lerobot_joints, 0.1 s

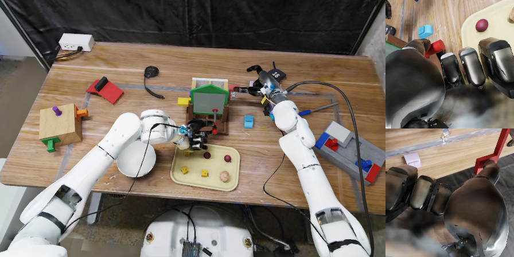R joints -38 -20 -16 -80 -25 -11 5, 724 -148 112, 45 74 -50, -85 52 0, 92, tips -9 -106 246, -10 -216 247, 13 -139 144, 30 -147 140, 45 -146 122. L joints 32 31 38 -97 -112 48 53, 532 -40 84, 32 -94 -15, -17 10 -98, 13, tips -35 148 234, -38 171 236, -17 145 149, 0 151 138, 18 158 128. Camera 38 19 900, 52 2 -86, 4 -100 0
{"right_j1.pos": -38.1, "right_j2.pos": -19.6, "right_j3.pos": -15.7, "right_j4.pos": -80.2, "right_j5.pos": -24.7, "right_j6.pos": -10.8, "right_j7.pos": 4.5, "right_grip.pos": 97, "right_thumb_x.pos": -9.2, "right_thumb_y.pos": -106.3, "right_thumb_z.pos": 246.0, "right_index_x.pos": -10.0, "right_index_y.pos": -216.1, "right_index_z.pos": 246.7, "right_middle_x.pos": 12.8, "right_middle_y.pos": -139.4, "right_middle_z.pos": 143.8, "right_ring_x.pos": 29.6, "right_ring_y.pos": -146.9, "right_ring_z.pos": 139.5, "right_little_x.pos": 45.3, "right_little_y.pos": -145.9, "right_little_z.pos": 122.3, "left_j1.pos": 32.4, "left_j2.pos": 31.3, "left_j3.pos": 37.8, "left_j4.pos": -97.3, "left_j5.pos": -111.6, "left_j6.pos": 47.5, "left_j7.pos": 53.5, "left_grip.pos": 13, "left_thumb_x.pos": -35.3, "left_thumb_y.pos": 148.2, "left_thumb_z.pos": 234.3, "left_index_x.pos": -38.0, "left_index_y.pos": 171.4, "left_index_z.pos": 235.8, "left_middle_x.pos": -16.8, "left_middle_y.pos": 145.1, "left_middle_z.pos": 148.8, "left_ring_x.pos": -0.3, "left_ring_y.pos": 151.4, "left_ring_z.pos": 137.6, "left_little_x.pos": 18.1, "left_little_y.pos": 157.9, "left_little_z.pos": 127.7}

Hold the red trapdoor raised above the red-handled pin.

{"right_j1.pos": -38.1, "right_j2.pos": -19.6, "right_j3.pos": -15.7, "right_j4.pos": -80.2, "right_j5.pos": -24.7, "right_j6.pos": -10.8, "right_j7.pos": 4.5, "right_grip.pos": 99, "right_thumb_x.pos": -9.1, "right_thumb_y.pos": -106.5, "right_thumb_z.pos": 246.0, "right_index_x.pos": -9.9, "right_index_y.pos": -215.7, "right_index_z.pos": 246.8, "right_middle_x.pos": 12.8, "right_middle_y.pos": -139.4, "right_middle_z.pos": 143.8, "right_ring_x.pos": 29.6, "right_ring_y.pos": -146.9, "right_ring_z.pos": 139.5, "right_little_x.pos": 45.3, "right_little_y.pos": -146.0, "right_little_z.pos": 122.2, "left_j1.pos": 31.0, "left_j2.pos": 31.2, "left_j3.pos": 38.6, "left_j4.pos": -95.7, "left_j5.pos": -111.5, "left_j6.pos": 47.5, "left_j7.pos": 52.7, "left_grip.pos": 0, "left_thumb_x.pos": -35.5, "left_thumb_y.pos": 147.8, "left_thumb_z.pos": 234.5, "left_index_x.pos": -37.8, "left_index_y.pos": 170.9, "left_index_z.pos": 235.6, "left_middle_x.pos": -16.8, "left_middle_y.pos": 145.1, "left_middle_z.pos": 148.8, "left_ring_x.pos": -0.3, "left_ring_y.pos": 151.4, "left_ring_z.pos": 137.6, "left_little_x.pos": 18.1, "left_little_y.pos": 158.0, "left_little_z.pos": 127.6}
